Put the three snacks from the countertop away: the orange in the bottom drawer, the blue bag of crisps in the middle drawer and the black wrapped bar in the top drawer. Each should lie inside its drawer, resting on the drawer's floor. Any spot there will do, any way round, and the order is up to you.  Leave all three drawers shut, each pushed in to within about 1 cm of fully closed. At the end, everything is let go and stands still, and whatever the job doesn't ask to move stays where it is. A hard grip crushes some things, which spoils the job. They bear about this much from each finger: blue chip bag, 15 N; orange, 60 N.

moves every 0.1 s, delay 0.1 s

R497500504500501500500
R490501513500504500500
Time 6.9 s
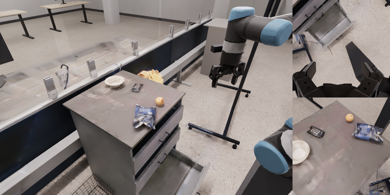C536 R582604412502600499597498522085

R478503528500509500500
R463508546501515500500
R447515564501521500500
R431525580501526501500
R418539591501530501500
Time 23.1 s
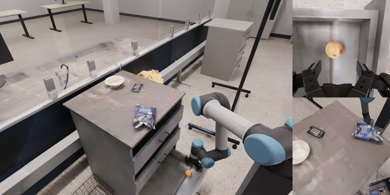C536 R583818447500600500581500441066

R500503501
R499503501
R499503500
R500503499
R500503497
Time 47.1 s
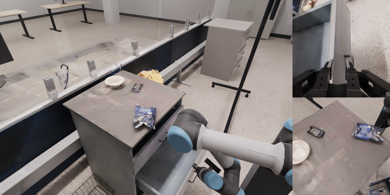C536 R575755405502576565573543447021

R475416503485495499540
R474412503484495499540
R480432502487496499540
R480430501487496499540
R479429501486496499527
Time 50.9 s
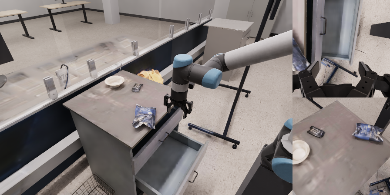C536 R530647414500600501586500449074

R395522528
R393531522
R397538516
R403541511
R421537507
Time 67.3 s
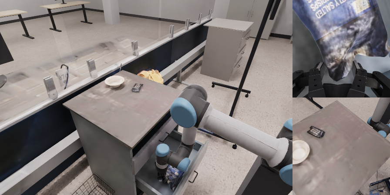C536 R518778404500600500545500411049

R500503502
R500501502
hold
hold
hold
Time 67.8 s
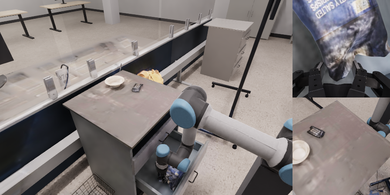C536 R518780404500600500544500410049

hold
R499505500
R499511500
R499517500
R500519499
R500515499
R500511499
R500506499500500500519
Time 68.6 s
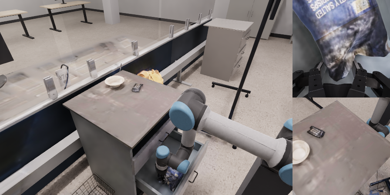C536 R518784405500600500544500410049

R500503499500500500519
R500502499500500500519
R500501499500500500519
R500501499500500500508
hold
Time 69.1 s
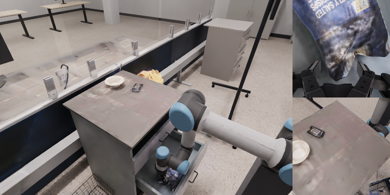C536 R518785405500600500544500410068

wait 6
R501480500
R502460499
R509446494
R516439488
R527438480
R535439474
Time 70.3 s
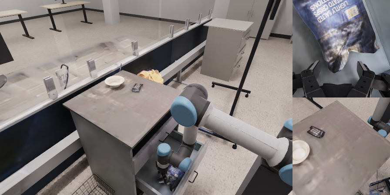C536 R520775403500600500544500410068

R529453479
R521467485
R512480492
R505489496
R501493499
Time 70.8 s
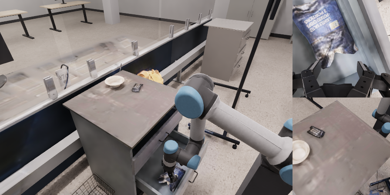C536 R528763397501600500544500410068

R499495500
R499497501
R499498501
hold
hold
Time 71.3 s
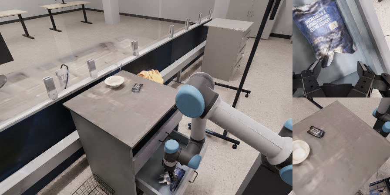C536 R528761397500600500544500410068

hold
hold
R504499497501492501460
R509498494502485502460
R509498493502485502460
R513497491503480502490
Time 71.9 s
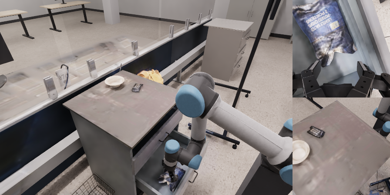C536 R529760396499600501548501412062

R515497489504478503465
R514498490503481502479
R516498488503480502493
R517498487503480502493
R518498486503480502500
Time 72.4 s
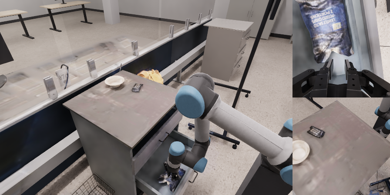C536 R532759394495600504565506424022

R520499485503483502500
R521500484503487502500
R522501484503491502500
R523501483503493502500
R523501483502494502500
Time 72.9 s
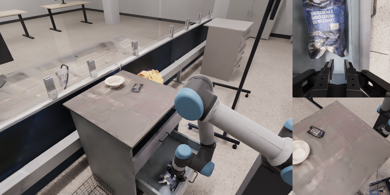C536 R537758390492599507576511435021

R523501483502495502500
R523502483502495502500
R521502484502495502500
R521502484502496502500
R522503484502497502500
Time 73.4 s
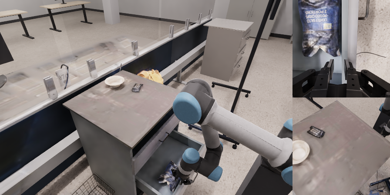C536 R542758386489599508578514439021

R522503484
R523503484
R523503483501500501500
R523503483501500501500
R523503483501500502500
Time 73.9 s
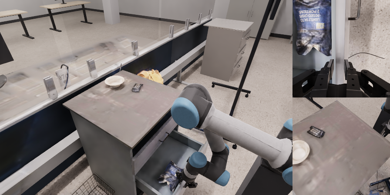C536 R548758382486598510579517442021

R522503484
R520508486501500502500
R518513487
R516518488
R514517490
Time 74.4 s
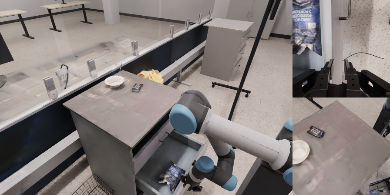C536 R553759378484598512579520442021

R510520493
R507521495
R504524497
R503525498
R503521498
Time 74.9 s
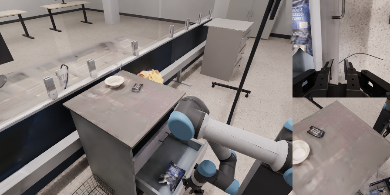C536 R556765376483598512579521442021

R500516500
R498511502
R496507503
R495505504
R495504505
